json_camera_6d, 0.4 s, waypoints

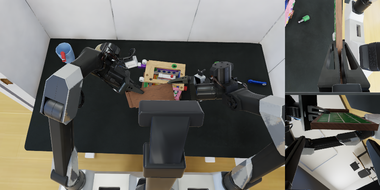R 116 -7 773, -95 5 32, 22 82 53, 94. L -6 -16 795, 84 45 31, 3 53 -85, 8. Camera 968, -1 -39 -92
{"right": {"position": [0.116, -0.007, 0.773], "rotation": [0.238, -0.569, 0.787, 0.223, 0.821, 0.526], "gripper": 0.094}, "left": {"position": [-0.006, -0.016, 0.795], "rotation": [0.544, -0.718, -0.434, 0.030, 0.533, -0.846], "gripper": 0.008}}

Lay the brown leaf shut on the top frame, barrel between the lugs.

{"right": {"position": [0.115, -0.005, 0.774], "rotation": [0.245, -0.565, 0.788, 0.226, 0.823, 0.521], "gripper": 0.095}, "left": {"position": [-0.014, -0.018, 0.788], "rotation": [0.530, -0.729, -0.432, 0.016, 0.518, -0.855], "gripper": 0.000}}
